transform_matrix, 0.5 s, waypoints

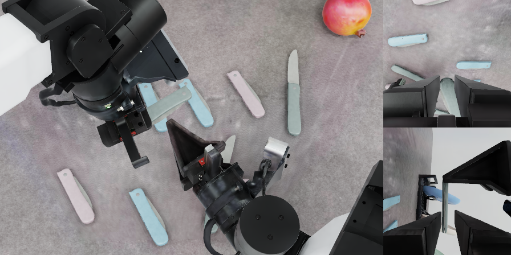R 264 -7 132, 83 56 0, 0 1 100, 17. L 272 51 138, 8 -14 -99, 93 37 3, 18. Camera 2 -15 723, 41 -2 -91, -1 -100 2
right matrix: -0.560 -0.004 0.828 0.264 0.828 0.014 0.560 -0.007 -0.014 1.000 -0.005 0.132; gripper: 0.017
left matrix: -0.366 0.927 0.085 0.272 0.916 0.375 -0.143 0.051 -0.164 0.025 -0.986 0.138; gripper: 0.018

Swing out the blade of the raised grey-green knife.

right matrix: -0.562 0.003 0.827 0.272 0.827 0.026 0.562 0.000 -0.020 1.000 -0.017 0.128
left matrix: -0.364 0.929 0.070 0.269 0.916 0.371 -0.153 0.049 -0.168 0.009 -0.986 0.138; gripper: 0.000
